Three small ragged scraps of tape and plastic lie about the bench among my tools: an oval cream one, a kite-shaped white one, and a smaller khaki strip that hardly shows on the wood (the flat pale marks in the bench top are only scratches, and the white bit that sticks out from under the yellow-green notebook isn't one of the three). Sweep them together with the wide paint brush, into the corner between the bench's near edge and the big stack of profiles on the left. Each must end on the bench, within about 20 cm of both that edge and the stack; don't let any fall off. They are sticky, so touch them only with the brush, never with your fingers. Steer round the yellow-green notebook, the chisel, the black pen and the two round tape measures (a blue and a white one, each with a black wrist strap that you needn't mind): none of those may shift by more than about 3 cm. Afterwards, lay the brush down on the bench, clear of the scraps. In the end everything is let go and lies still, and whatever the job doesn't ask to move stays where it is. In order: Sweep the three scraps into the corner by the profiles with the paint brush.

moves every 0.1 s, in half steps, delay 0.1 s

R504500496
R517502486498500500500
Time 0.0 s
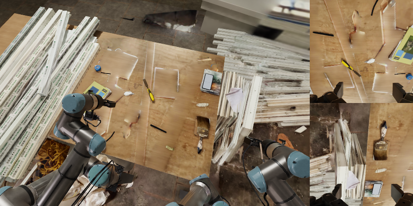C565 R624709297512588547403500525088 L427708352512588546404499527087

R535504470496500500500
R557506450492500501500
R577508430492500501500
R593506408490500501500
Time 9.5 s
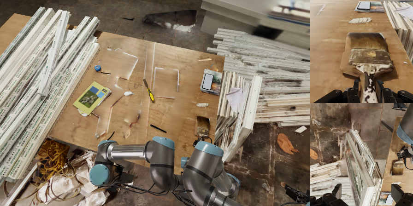C565 R657709242512588547403500525088 L591834327517564575598500478035

L498500500500500500465
L498500500500500500465
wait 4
L500486500
L500472500
L503430512
L508390523
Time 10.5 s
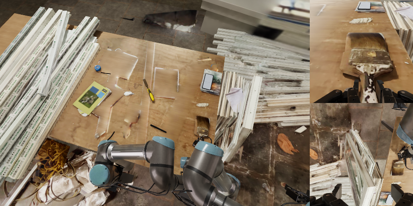C565 R657709242512588547403500525088 L590833327517564575598500478035

L512354537
L513328545
L510360537
L512352541
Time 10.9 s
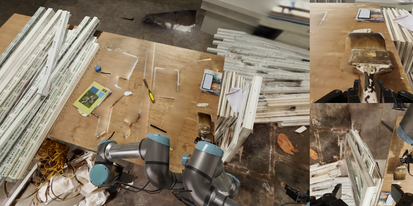C565 R657709242512588547403500525088 L591819331517564575598501478035

L514344543
L511374533
L509406525
L505442514
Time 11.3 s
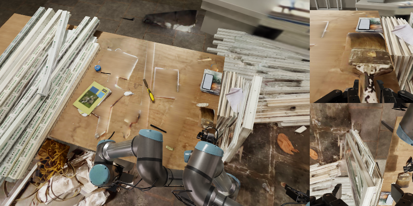C565 R657709242512588547403500525088 L592803336517564575598501478035

L505468508
L504480504
L504488502
L504490500
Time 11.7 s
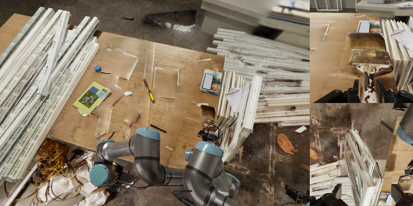C565 R657709242512588547403500525088 L592798337517564575598500478035

L504494500
hold
hold
hold
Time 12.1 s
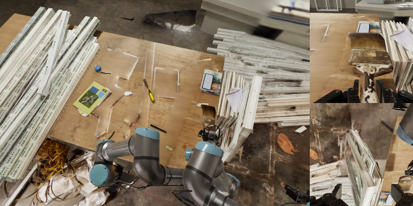C565 R657709242512588547403500525088 L593797337517564575598500478035

hold
L498504498
L498504498
L498504498
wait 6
L500500502498498500490
L496498500495496494490
L488494501491490487490
L480488500486484477490
L470482499481478468490
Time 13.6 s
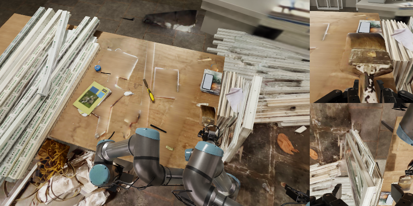C565 R657709242512588547403500525088 L592797337517565574598498480035

L460476498474470458490
L451474497469464449490
L443470494462458442490
L437466490457452436490
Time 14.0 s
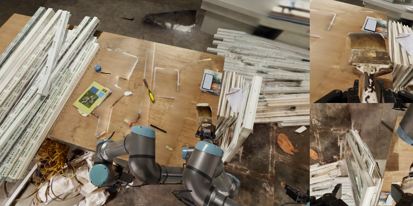C565 R657709242512588547403500525088 L588795337519569570598481492035

L430462485451446431490
L424460482447442429490
L419456476442438425490
L415454472438434426490
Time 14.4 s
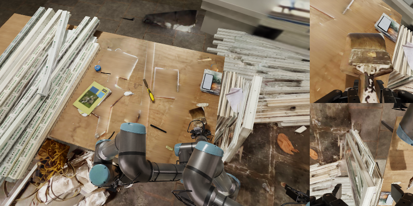C565 R657709242512588547403500525088 L579792335525576560588456518035

L412452467436432426490
L410450463432430426490
L407450459430430429490
L407448455429430431490
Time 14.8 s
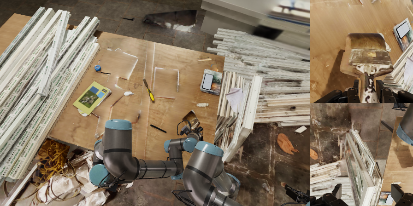C565 R657709242512588547403500525088 L569787331534581548561442554035

L407448451427432435490
L406450449428434439490
L408450447428438445490
L412452447431442449490
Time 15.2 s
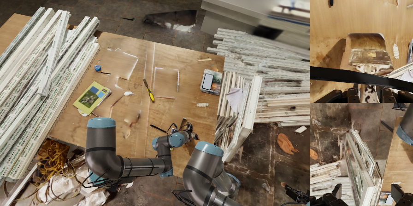C565 R657709242512588547403500525088 L558781326545582535526450583035

L416456448433446454490
L423458450437452458490
L429462453442458464490
L437466458449464469490
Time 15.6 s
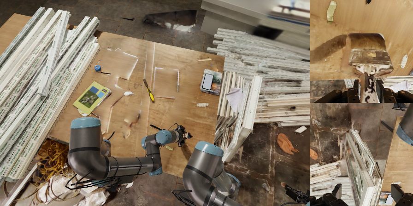C565 R657709242512588547403500525088 L548776319554581523498474596035

L446470463457470474490
L457476470466476481490
L468482479475482486490
L478488486485488491490
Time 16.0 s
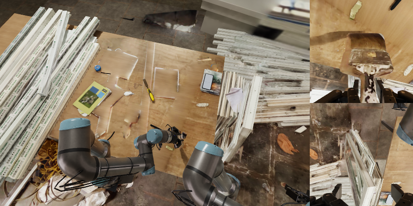C565 R657709242512588547403500525088 L541773315561578516482493598035

L487492493491494495490
L494494497496496496490
L498494498
L500494500
